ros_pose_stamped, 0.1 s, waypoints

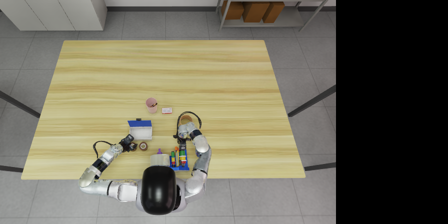R 272 -111 34, -16 0 -99, 6 -100 -1, 20. L 266 181 82, 50 -38 -78, 62 78 1, 53. Camera 14 -26 1101, 40 0 -92, 0 -100 0
right_pose: {position: {x: 0.2718, y: -0.1112, z: 0.0340}, orientation: {x: -0.996, y: -0.029, z: 0.081, w: 0.000}}
right_gripper: {position: 0.0197}
left_pose: {position: {x: 0.2657, y: 0.1805, z: 0.0819}, orientation: {x: 0.315, y: 0.889, z: -0.103, w: 0.315}}
left_gripper: {position: 0.0533}

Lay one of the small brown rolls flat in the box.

right_pose: {position: {x: 0.2650, y: -0.1121, z: 0.0319}, orientation: {x: -0.995, y: -0.032, z: 0.092, w: 0.004}}
right_gripper: {position: 0.0000}
left_pose: {position: {x: 0.2482, y: 0.1930, z: 0.0863}, orientation: {x: 0.310, y: 0.886, z: -0.112, w: 0.326}}
left_gripper: {position: 0.0693}
